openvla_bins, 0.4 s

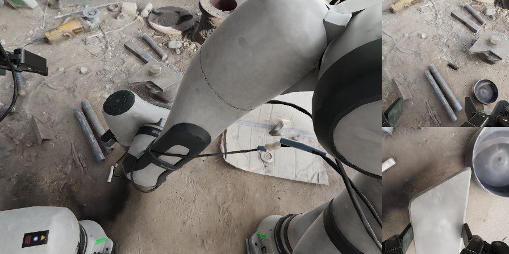R -158 124 730, -3 50 87, 60 -69 41, 72. L -375 -126 469, -5 1 100, 100 1 5, 89. Camera 759, 4 -49 -87

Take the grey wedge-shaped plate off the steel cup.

129 139 124 129 125 122 90 128 128 128 128 128 128 255
